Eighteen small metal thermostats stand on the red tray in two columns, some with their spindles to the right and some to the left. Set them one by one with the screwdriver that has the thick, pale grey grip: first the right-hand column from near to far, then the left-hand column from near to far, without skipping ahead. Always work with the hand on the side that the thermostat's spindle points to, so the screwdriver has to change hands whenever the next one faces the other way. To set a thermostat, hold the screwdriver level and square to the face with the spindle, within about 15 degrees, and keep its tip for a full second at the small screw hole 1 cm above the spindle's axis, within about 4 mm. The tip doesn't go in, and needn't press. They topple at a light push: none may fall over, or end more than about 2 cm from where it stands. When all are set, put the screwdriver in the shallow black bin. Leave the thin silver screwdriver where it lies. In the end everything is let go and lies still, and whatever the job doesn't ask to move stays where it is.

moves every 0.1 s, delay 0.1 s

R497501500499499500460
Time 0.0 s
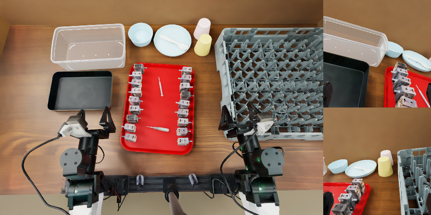C572 R564643300484502599597517515094 L445649298501508600595469502095

R494501499499499499460
R479503498494495496460
R469504497491493493474
R461500495486490488486
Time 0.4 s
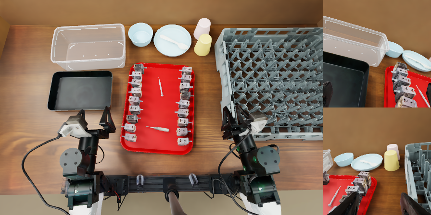C572 R555649299474513596596516524032 L445649298501508600595469502095

R459490495486488484500
R457489497485484481500
R455491498484480479500
R453495498484475478500
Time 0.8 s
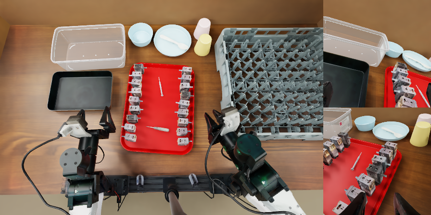C572 R540653295461544581591503542030 L445649298501508600595469502095

R449496497485470479500
R446499495485465480500
R443501494485462480500
R441503494487460481500
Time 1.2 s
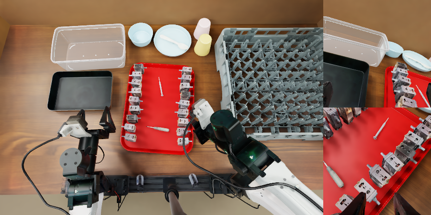C572 R526659293458575551572494569030 L445649298501508600595469502095

R440506494488459482500
R440508494489461484500
R441510495490463486500
R448508497493470491500
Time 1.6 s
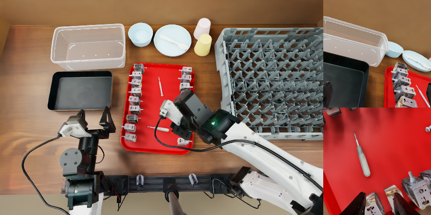C572 R509667290466593516538498592030 L445649298501508600595469502095

R454505499496476495500
R467499500499484499500
R476496501500490501500
R485493501501495502500
